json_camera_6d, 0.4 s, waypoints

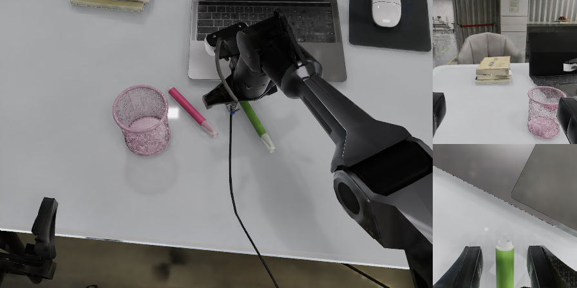R 48 -82 844, -9 26 96, 90 -39 19, 34. L -254 69 565, 16 -89 42, 99 17 -2, 89. Camera 733, 0 -45 -89
{"right": {"position": [0.048, -0.082, 0.844], "rotation": [-0.427, -0.882, 0.199, 0.900, -0.392, 0.191], "gripper": 0.034}, "left": {"position": [-0.254, 0.069, 0.565], "rotation": [0.052, -0.419, -0.906, 0.985, 0.170, -0.022], "gripper": 0.089}}

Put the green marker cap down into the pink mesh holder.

{"right": {"position": [0.047, -0.081, 0.844], "rotation": [-0.426, -0.884, 0.190, 0.899, -0.392, 0.195], "gripper": 0.005}, "left": {"position": [-0.254, 0.069, 0.565], "rotation": [0.052, -0.419, -0.906, 0.985, 0.170, -0.022], "gripper": 0.089}}
